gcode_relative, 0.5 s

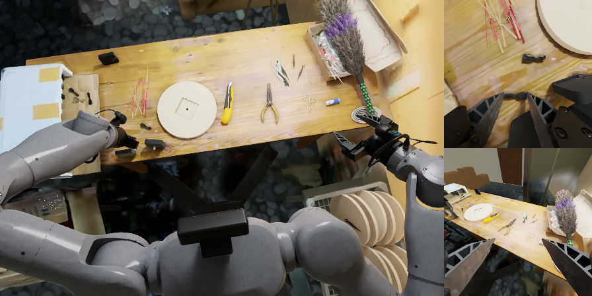R 253 -386 524, 73 35 -58, 42 -91 -1, 82. L 360 268 314, 14 -9 -99, -51 -86 0, 40. Camera 97 -17 1287, 19 -3 -98, -15 -99 0

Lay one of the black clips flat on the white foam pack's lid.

T2 G91 G1 X10.9 Y70.7 Z72.1 A-0.2 B0.0 C0.2 S0.0
